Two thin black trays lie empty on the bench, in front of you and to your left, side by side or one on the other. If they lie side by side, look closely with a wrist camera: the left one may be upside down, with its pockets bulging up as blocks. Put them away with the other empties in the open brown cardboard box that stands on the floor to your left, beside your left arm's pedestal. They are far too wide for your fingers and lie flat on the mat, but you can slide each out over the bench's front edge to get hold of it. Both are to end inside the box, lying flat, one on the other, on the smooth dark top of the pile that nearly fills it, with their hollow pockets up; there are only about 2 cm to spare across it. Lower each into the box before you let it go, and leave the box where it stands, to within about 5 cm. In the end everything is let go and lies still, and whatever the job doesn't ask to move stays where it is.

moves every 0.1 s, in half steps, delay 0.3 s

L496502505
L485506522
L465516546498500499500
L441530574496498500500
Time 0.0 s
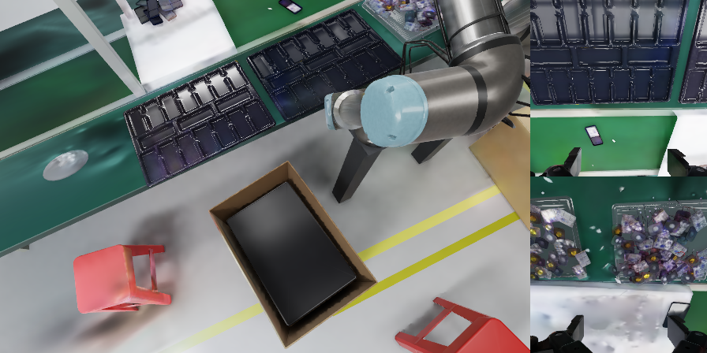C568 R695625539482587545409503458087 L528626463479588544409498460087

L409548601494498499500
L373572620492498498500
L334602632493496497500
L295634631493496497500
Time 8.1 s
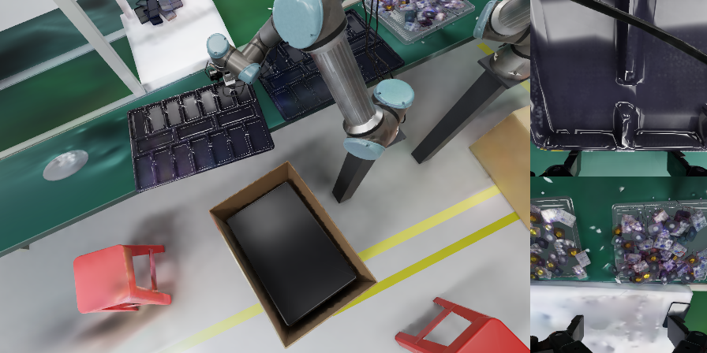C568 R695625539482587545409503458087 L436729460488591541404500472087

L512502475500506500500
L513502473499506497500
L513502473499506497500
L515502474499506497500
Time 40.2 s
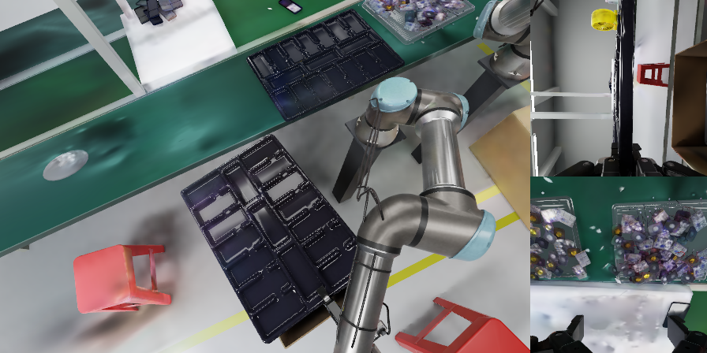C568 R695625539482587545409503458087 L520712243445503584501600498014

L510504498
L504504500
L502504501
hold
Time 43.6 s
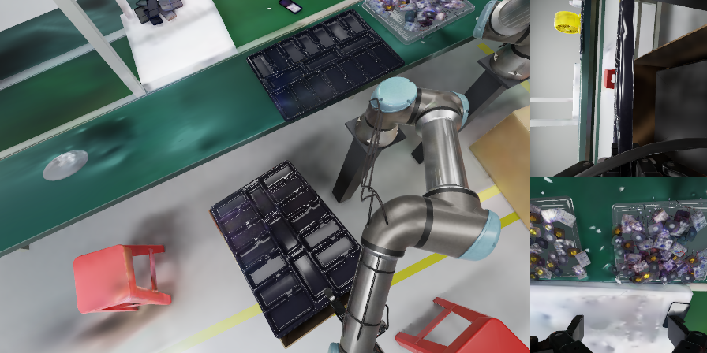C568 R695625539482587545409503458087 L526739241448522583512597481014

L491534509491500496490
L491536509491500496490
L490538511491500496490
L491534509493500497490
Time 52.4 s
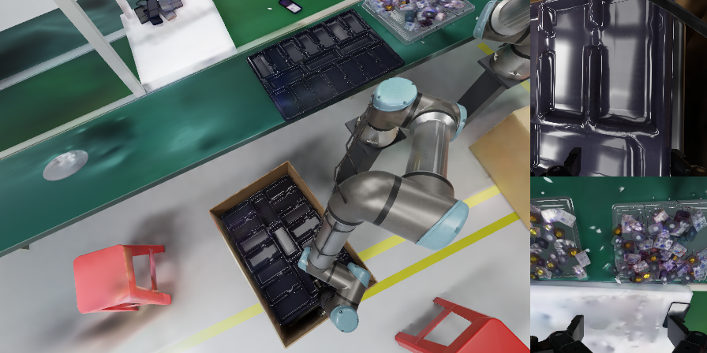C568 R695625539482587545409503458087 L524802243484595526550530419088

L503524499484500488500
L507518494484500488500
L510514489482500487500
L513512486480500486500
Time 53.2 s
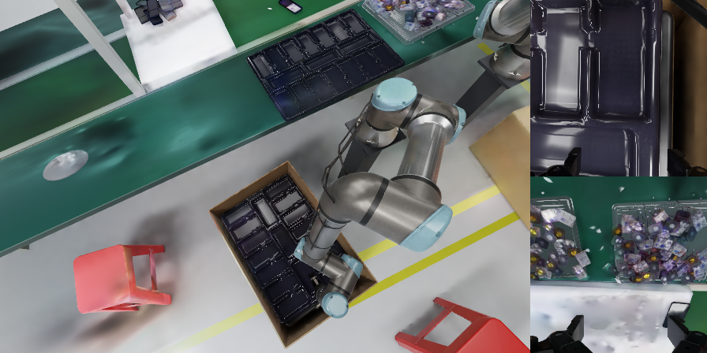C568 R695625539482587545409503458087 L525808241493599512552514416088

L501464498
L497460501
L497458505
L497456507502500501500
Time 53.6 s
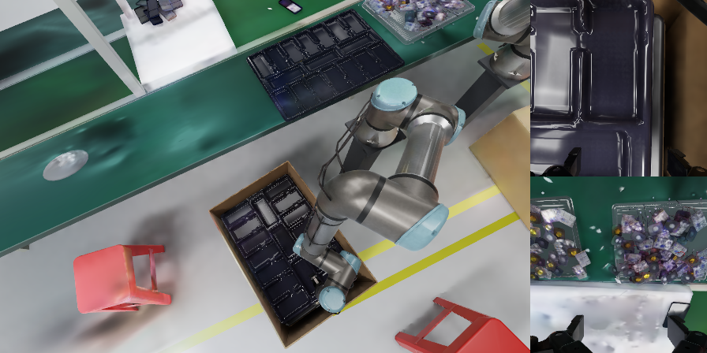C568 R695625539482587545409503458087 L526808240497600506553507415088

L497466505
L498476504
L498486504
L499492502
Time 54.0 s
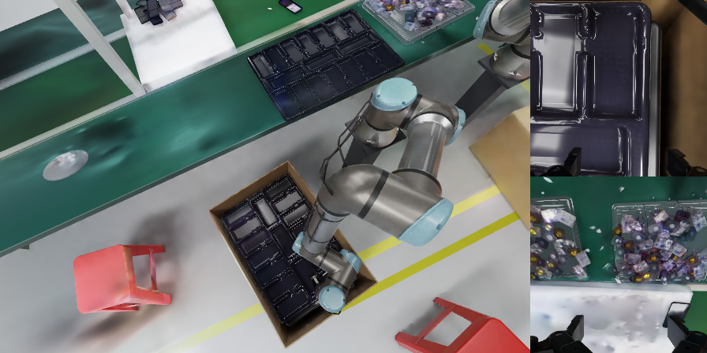C568 R695625539482587545409503458087 L526803240497600506553506415088

L499494502
hold
hold
hold
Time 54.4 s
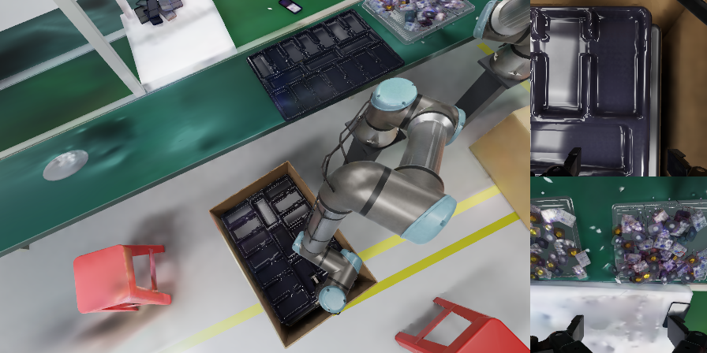C568 R695625539482587545409503458087 L526801241497600506553507415088

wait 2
L495490497
L481458498
L461408497
L439348502
L422288512498500499500
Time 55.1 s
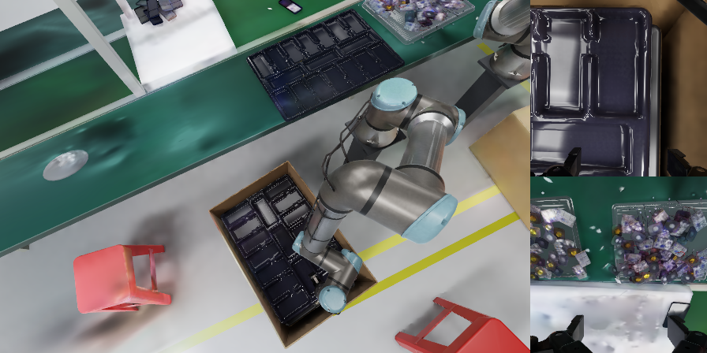C568 R695625539482587545409503458087 L526800241496600506553507415088

L409236530
L427282528
L429254548496500498500
L437232572
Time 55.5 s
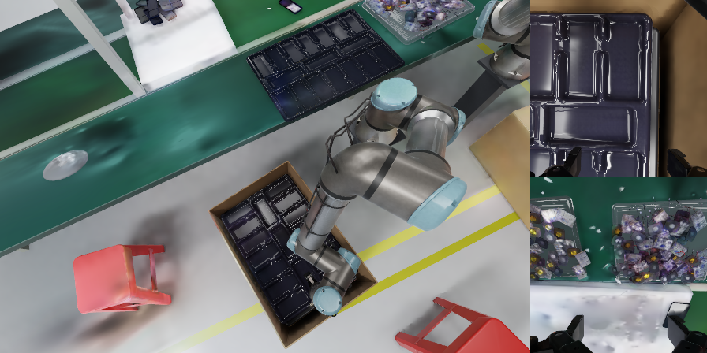C568 R695625539482587545409503458087 L519784241497600506553507415088

L452284564
L459256587
L473244609
L484296592
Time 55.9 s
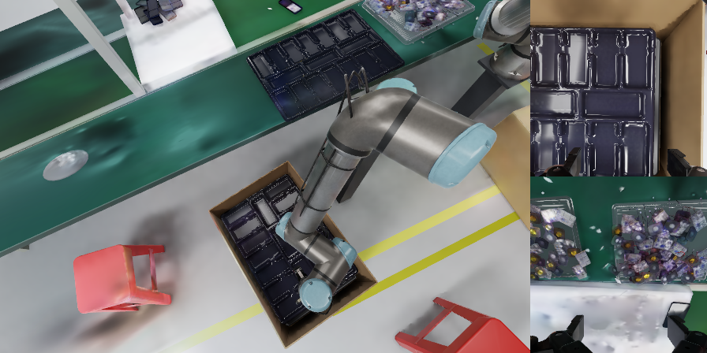C568 R695625539482587545409503458087 L510754246497600505553506415088

L495284610498500499500
L509288623
L521290634
L530304633496500498500
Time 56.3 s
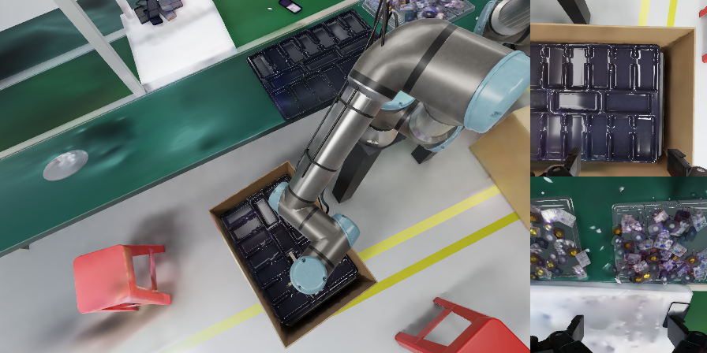C568 R695625539482587545409503458087 L506725256497600505553505415088

L534336620
L531380594
L522424561
L514458535
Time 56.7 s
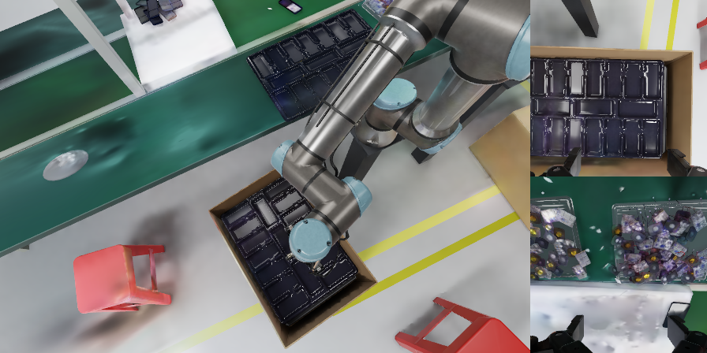C568 R695625539482587545409503458087 L508700271497600504553504415088

L507480519
L505492509
L502498505
hold
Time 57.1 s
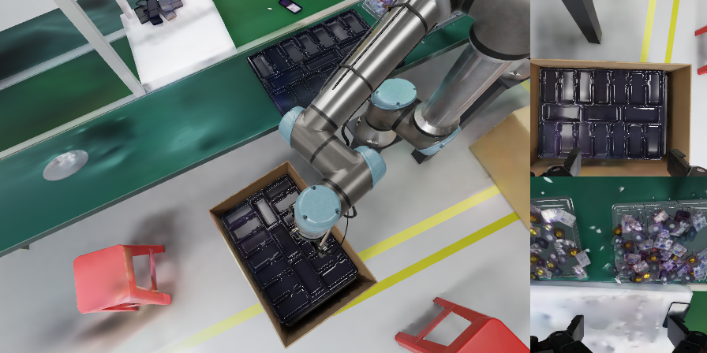C568 R695625539482587545409503458087 L511689280498600503553503415088

hold
hold
hold
hold
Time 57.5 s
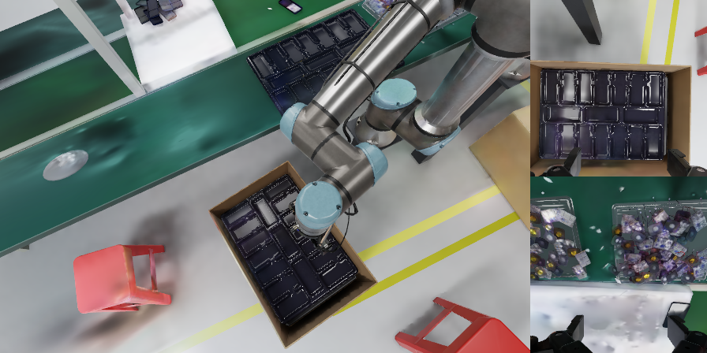C568 R695625539482587545409503458087 L511688281498600503553503415088

L488504503500502500500
L457508517499510502500
L409518544496520503500
L357526579495532506500
L305536623493544510500
L270546671492556512500
L312538646493546510500
L301542685494552513500
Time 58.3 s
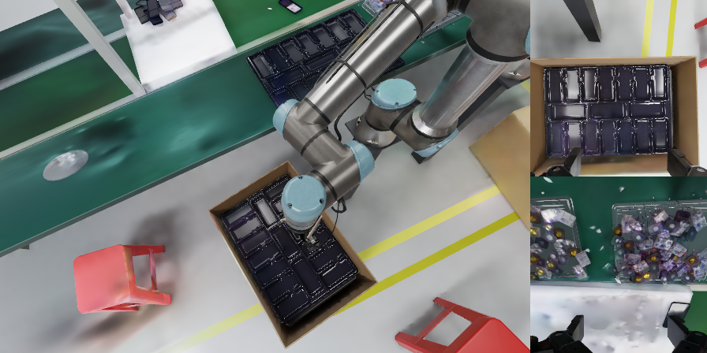C568 R695625539482587545409503458087 L502690286497600502547503412088

L359530641496538509500
L341536688495546511500
L332540735496554514500
L365534699497544512500
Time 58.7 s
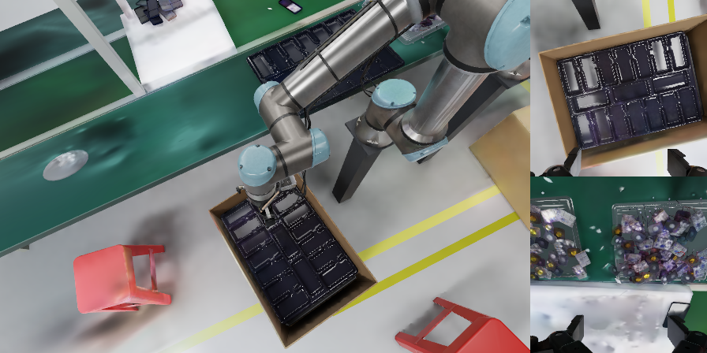C568 R695625539482587545409503458087 L477695304492600500527502404088

L364538739499552513500
L405528679498538508500
L407532713499542511500
L415534734499546511500
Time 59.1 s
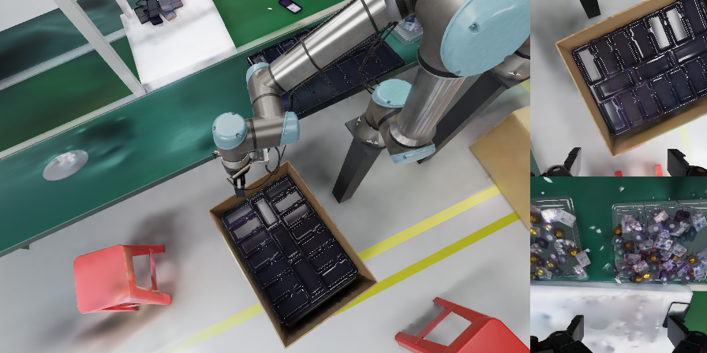C568 R695625539482587545409503458087 L458699328487599500508501400088

L435526690500536509500
L445526697500536509500
L459524677500532509500
L471520647501526507500
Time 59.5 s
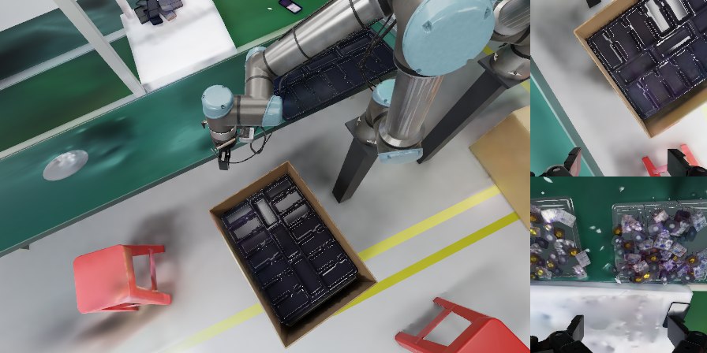C568 R695625539482587545409503458087 L446703353483599502490500401088

L482514604500520504500
L490508564501512503500
L495504533499506502500
L497502516
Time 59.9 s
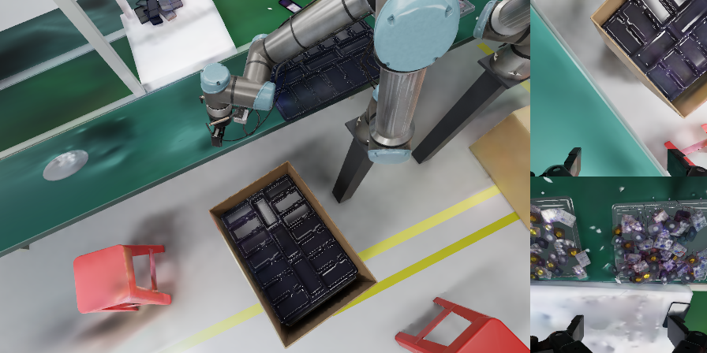C568 R695625539482587545409503458087 L440705374480598505476500403088

L499502506
hold
hold
hold
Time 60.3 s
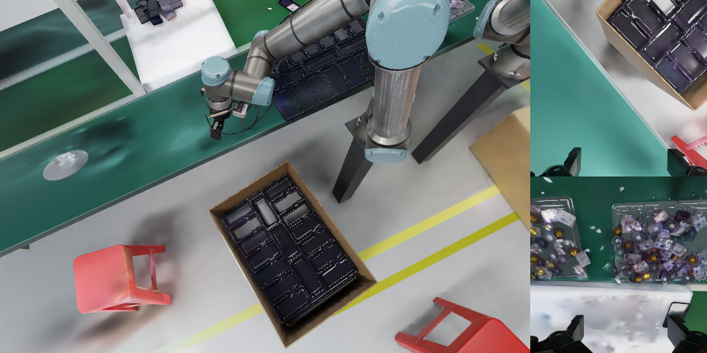C568 R695625539482587545409503458087 L440706380479598505473500404088

hold
L499502513502502501500
L495506553501510503500
L492514611502520505500
L494522683503532508500
L505528754504544511500
L507524715505538509500
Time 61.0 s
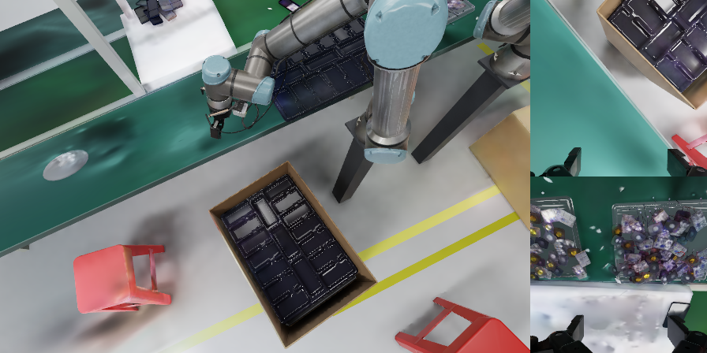C568 R695625539482587545409503458087 L439707382479598506471499404088

L528528761506546511500
L557532798507554512500
L553526746507544510500
L585530785508552511500
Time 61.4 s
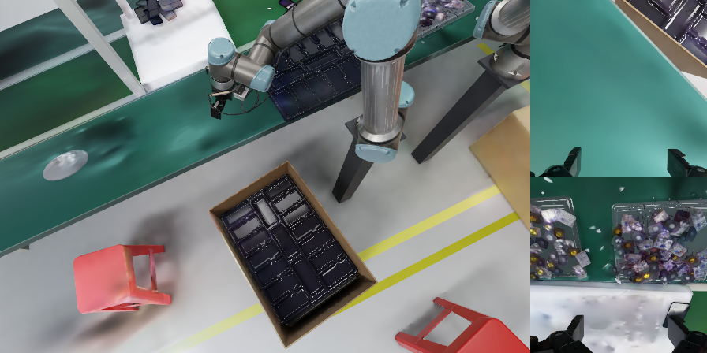C568 R695625539482587545409503458087 L439709407476597510457499410088

L572522710506538507500
L605526748507546508500
L585520686506534507500
L623524723507544508500
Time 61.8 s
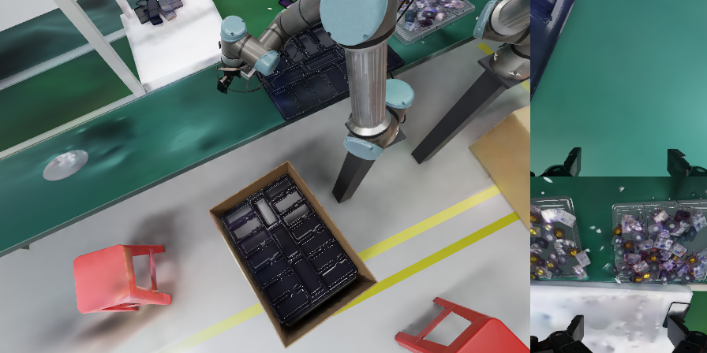C568 R695625539482587545409503458087 L445713439475595518440499420088

L656528743510550507500
L632522699508540506500
L655522703510544507500
L660522686511542505500
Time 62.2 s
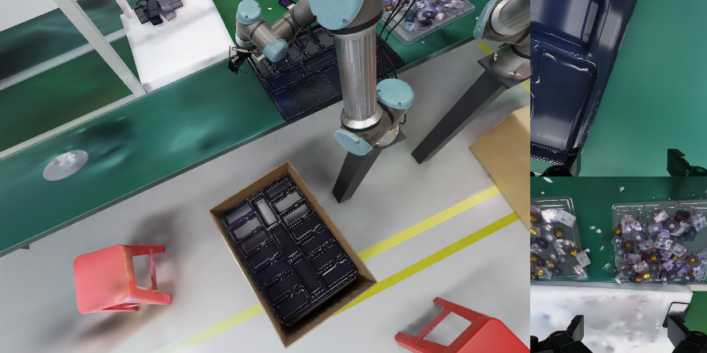C568 R695625539482587545409503458087 L457716465476594525427499431088

L657520669511538505500
L632516633507532503500
L594510588505522503500
L556506550504512502500
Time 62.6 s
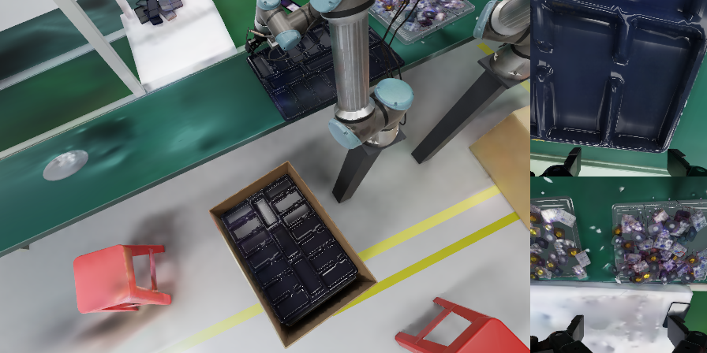C568 R695625539482587545409503458087 L475719490478592533416500446088

L529502527502506501500
L514500513
L506500505
hold
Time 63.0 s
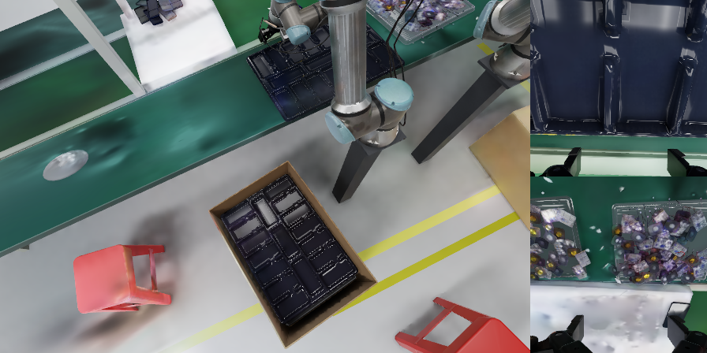C568 R695625539482587545409503458087 L488720503481591537411500455088

hold
hold
hold
hold
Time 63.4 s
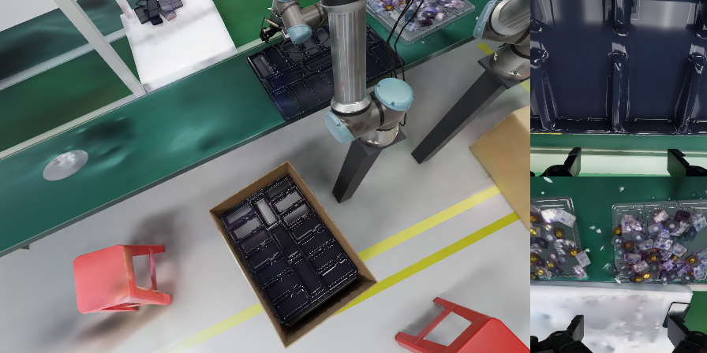C568 R695625539482587545409503458087 L489720504481591538410500456088

L496510503
L493522506
L491534509
L490530511
L490534513
L489536515
L491534515
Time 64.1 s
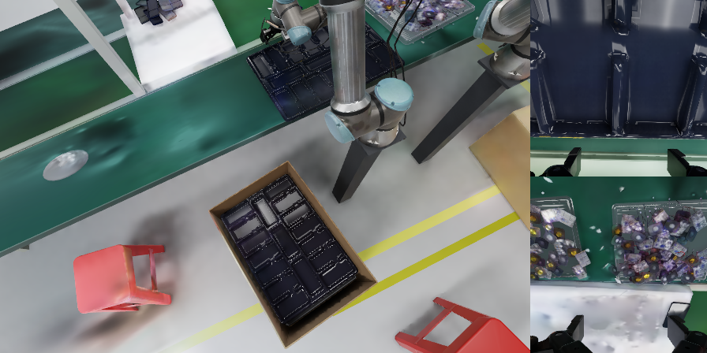C568 R695625539482587545409503458087 L489723504481591538410500456088

L491530514
L492522512
L496514505
L498508499
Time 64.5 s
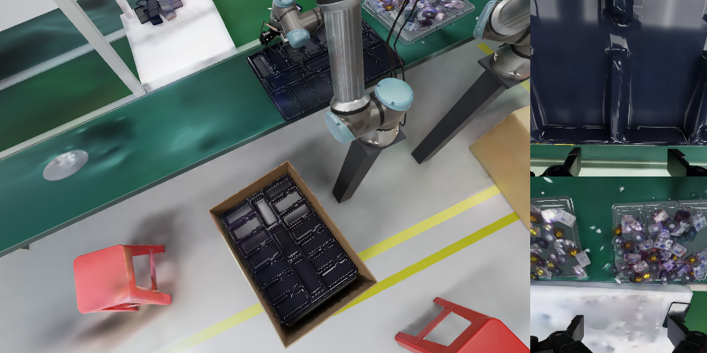C568 R695625539482587545409503458087 L488727506481591538410500456088

L503504495
L504502491
L504502486500498500500
L504500486
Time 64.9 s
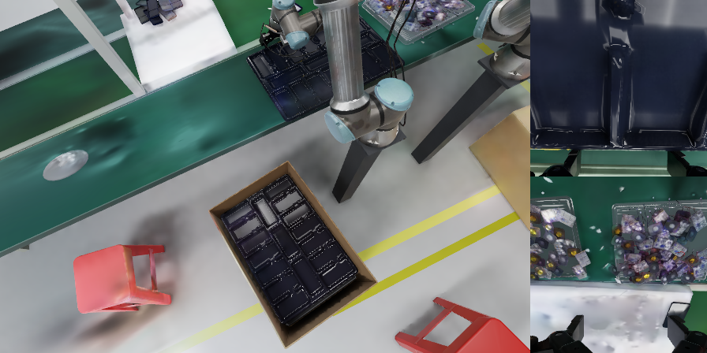C568 R695625539482587545409503458087 L487729506481591538410500456088

L506500483
L504500482498496499500
L505500480
L505498480498496499500
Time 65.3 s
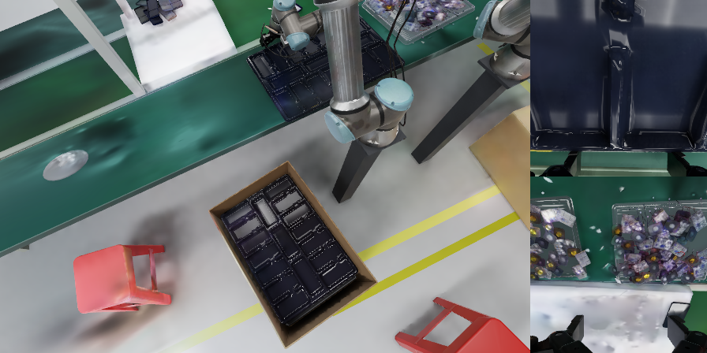C568 R695625539482587545409503458087 L487729506481590538411500455088

L506498478
L506498478500496500500
L504498478
L504498478500494500500
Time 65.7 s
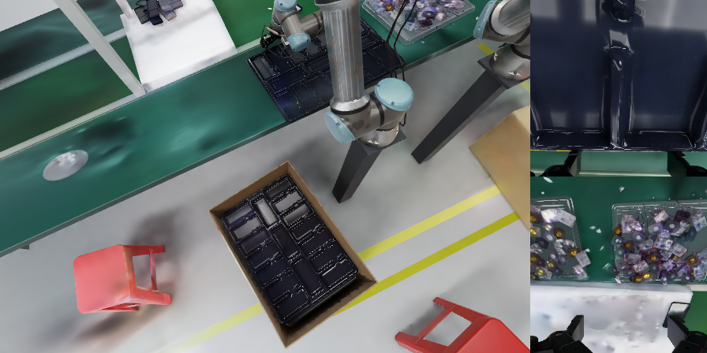C568 R695625539482587545409503458087 L488729504480591538411500454088

L504498478
L504496478
L504496478500496500500
L506498478
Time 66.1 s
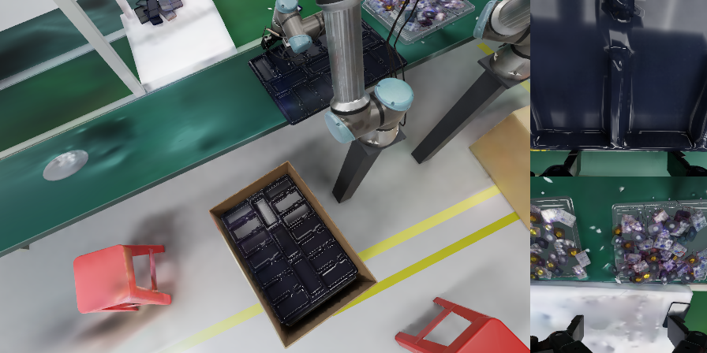C568 R695625539482587545409503458087 L489729501480591537412500453088

L504498478500496500500
L504498478
L504498478500494500500
L504500478
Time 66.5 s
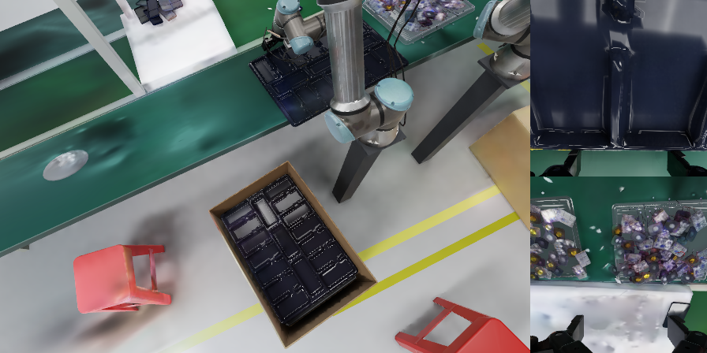C568 R695625539482587545409503458087 L489728499479591537413500451088

L505500476500494500500
L504500478
L507500477498494499500
L507500477
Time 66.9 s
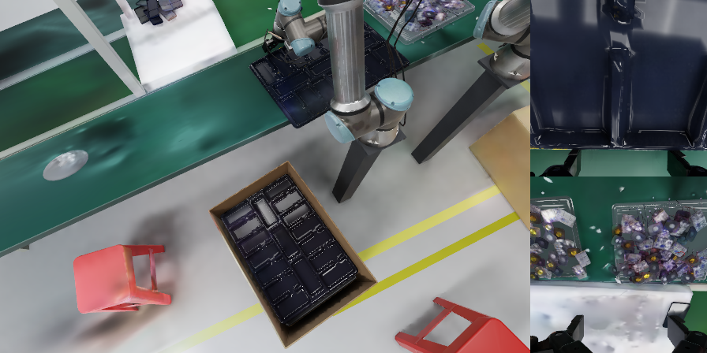C568 R695625539482587545409503458087 L490728496479590537414500450088

L507500477
L507500477498496499500
L507500477
L507500477500496500500
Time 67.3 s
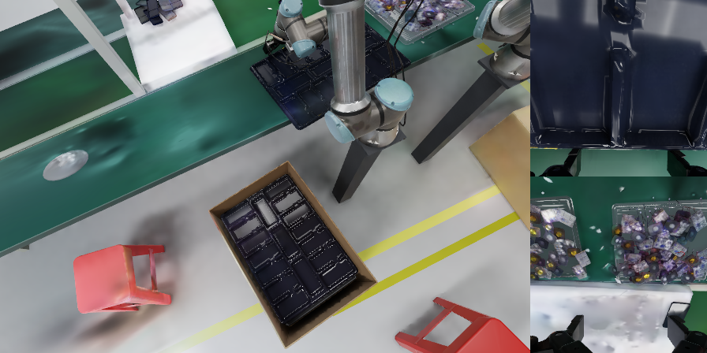C568 R695625539482587545409503458087 L490728494478590536415500448088

L505500476
L504500478500496500500
L504500478
L504500478500494500500
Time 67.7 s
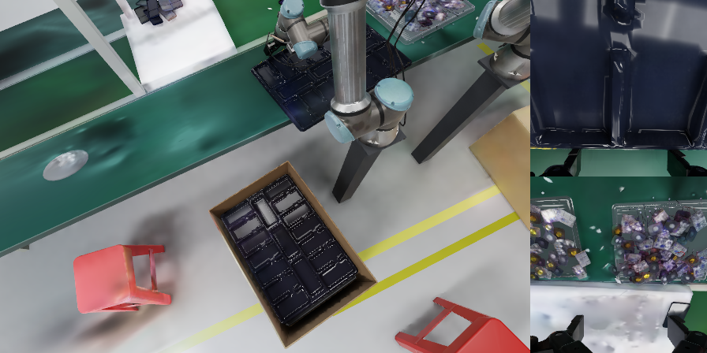C568 R695625539482587545409503458087 L491728491477591536415500447088

L505500476
L505500476
L505500476498494499500
L507500477
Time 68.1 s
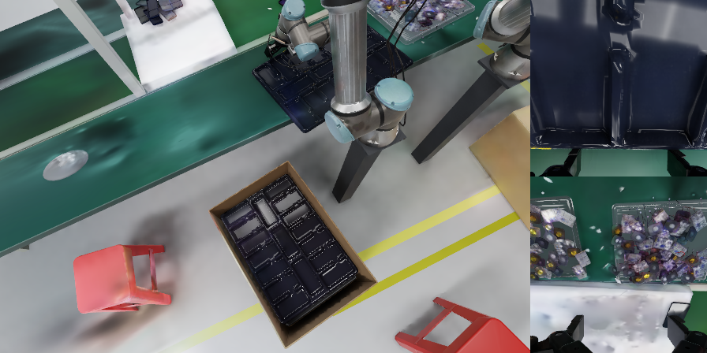C568 R695625539482587545409503458087 L492728489477590536416500445088

L507502477
L507502477498496499500
L507502477
L507502475498496499500
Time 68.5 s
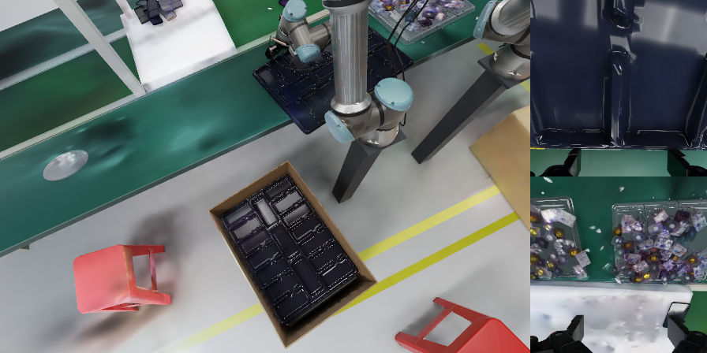C568 R695625539482587545409503458087 L492727487476590535417500444088

L507502475
L507502475498494499500
L507504475
L507504475
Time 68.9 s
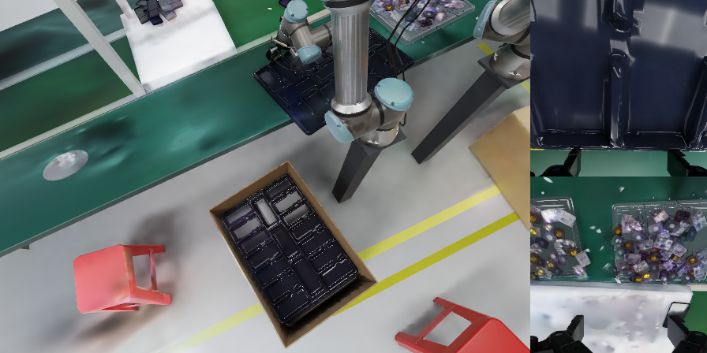C568 R695625539482587545409503458087 L493727485475590535418500442088

L507504477
L505502480498496499500
L501492487
L498482495
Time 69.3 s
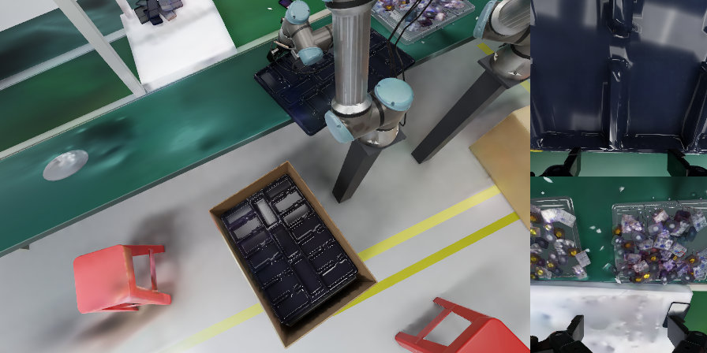C568 R695625539482587545409503458087 L493727482475590535419500441088

L496480498
L497468501
L498460499
L502456496
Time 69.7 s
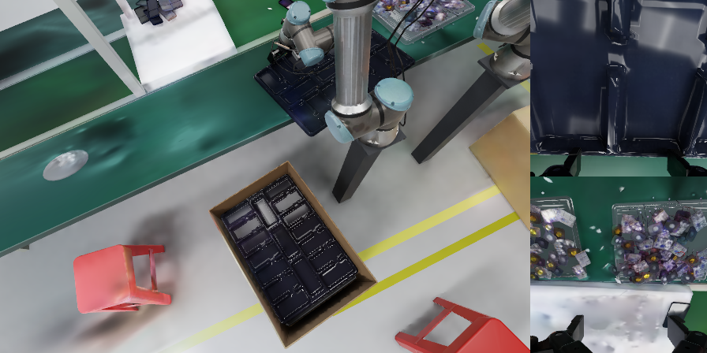C568 R695625539482587545409503458087 L494727480475591533420500440088

L503452495
L503452493
L503462495
L501474498
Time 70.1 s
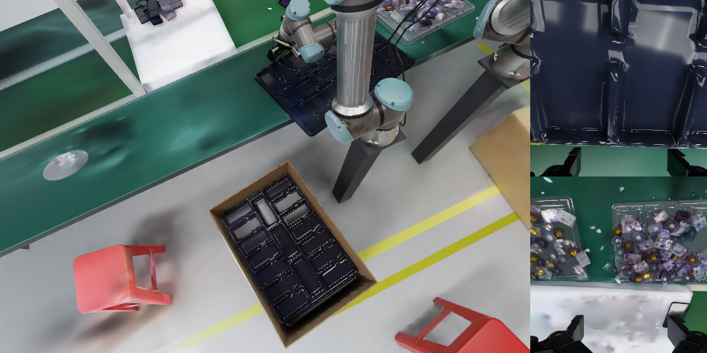C568 R695625539482587545409503458087 L494723480475591533420500440088

L502484501
L501490503
L501494503
L499494502
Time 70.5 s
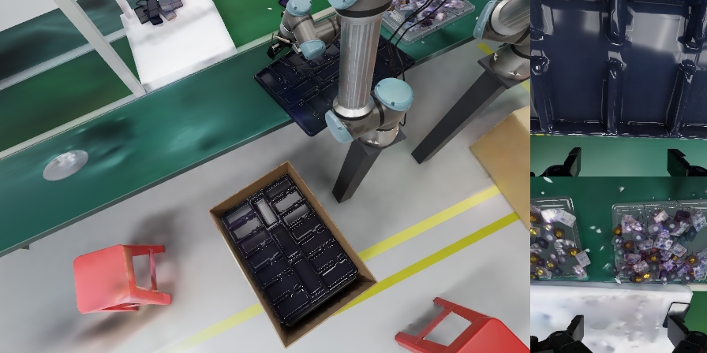C568 R695625539482587545409503458087 L494718479475591533420500440088

L499496502
hold
hold
hold
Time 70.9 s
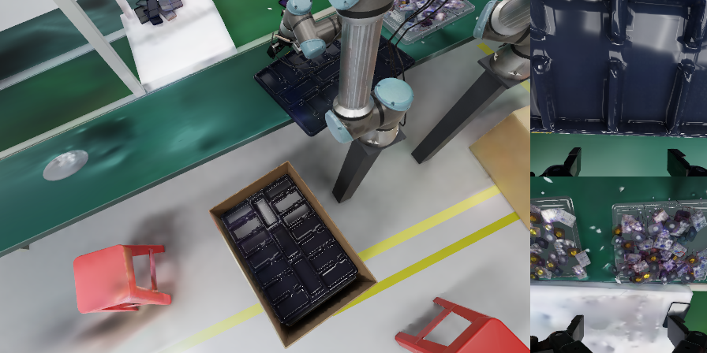C568 R695625539482587545409503458087 L494718479475591533420500440088

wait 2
L498502495
L491506482496502498500
L482512463489504495500
L470520437483506490500
L460526411476508485500
L453528383473508478500
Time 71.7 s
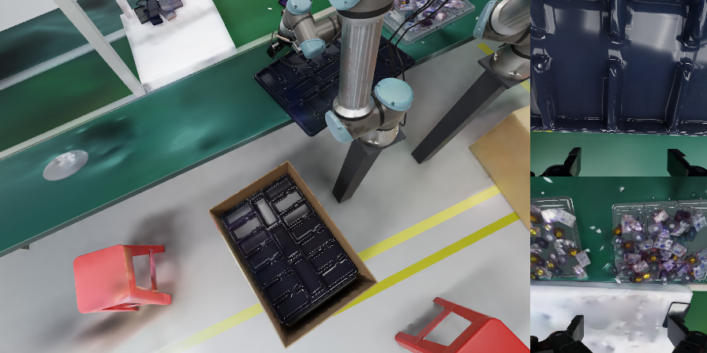C568 R695625539482587545409503458087 L494717479475591533420500440088

L452528358469510472500
L454526335468512465500
L461520314469512457500
L473510298475512451500
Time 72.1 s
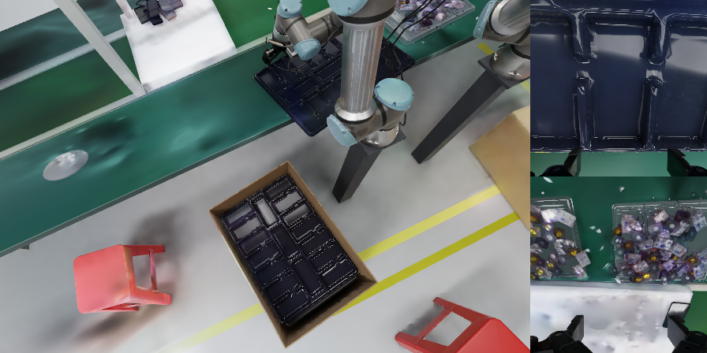C568 R695625539482587545409503458087 L489720469481595525418499442088

L489500287480512444500
L505486282489510439500
L522470283497508437500
L537454290506504435500
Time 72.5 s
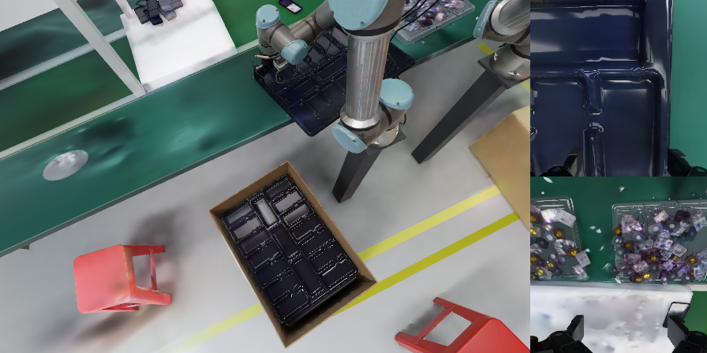C568 R695625539482587545409503458087 L484723448498599513416505446088

L551440301515500434500
L562426315523496438500
L567416333530494441500
L570408351536490446500
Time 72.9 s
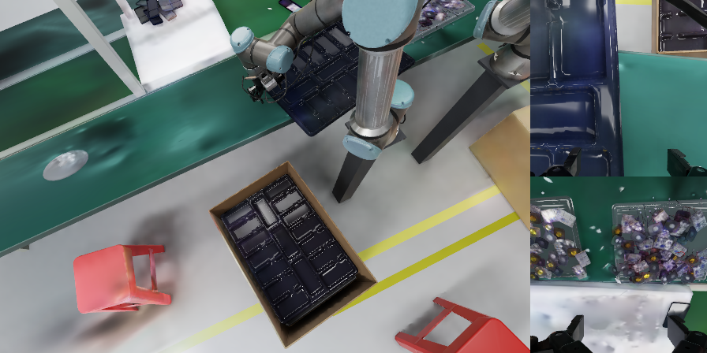C568 R695625539482587545409503458087 L486721422524597509418525449088

L569406371539488454500
L564406391541486460500
L558410408539484468500
L550420426534484474500
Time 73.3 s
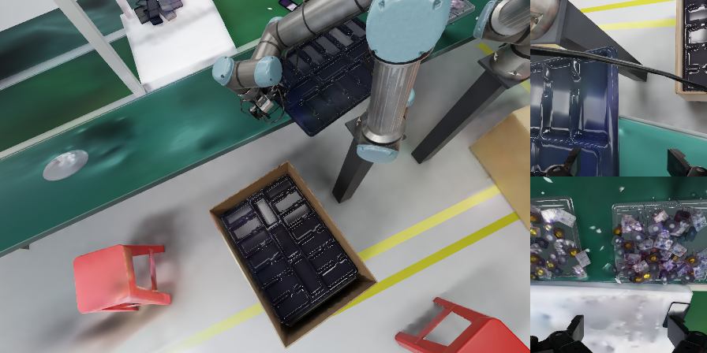C568 R695625539482587545409503458087 L493711401547586519428550451088

L540432444529486480500
L528450460522488486500
L518468475513492491500
L509480486509496495500
